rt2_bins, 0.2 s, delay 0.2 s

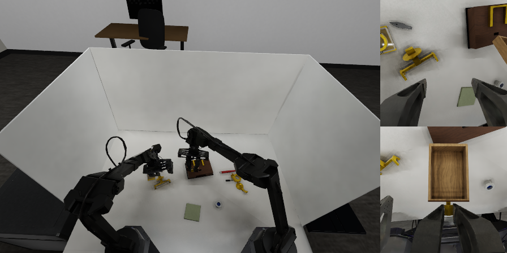R 323 29 180, -34 2 -94, -14 -99 3, 13. L 323 171 138, 14 -34 -93, 0 -94 34, 67. Camera -114 69 943, 70 -3 -72, -1 -100 3

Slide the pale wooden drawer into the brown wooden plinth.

0 123 124 121 115 103 126 255 128 128 128 128 128 128 0
